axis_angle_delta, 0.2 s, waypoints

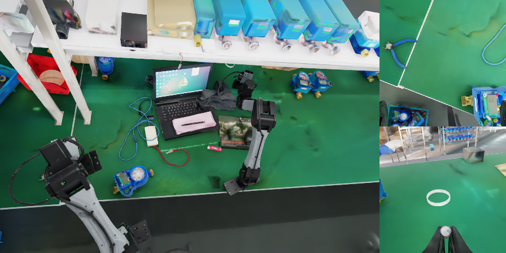R 562 -607 121, 86 -48 -15, -49 -87 -5, 7. L 275 358 325, 49 2 -87, 2 -100 -1, 98. Camera -47 223 1095, 36 -34 -87, -43 -89 17

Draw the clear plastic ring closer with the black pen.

right position: 1.9 0.1 2.9; rotation: -0.63 -0.66 0.41 6.9; gripper: 0.0
left position: 0.0 0.0 0.0
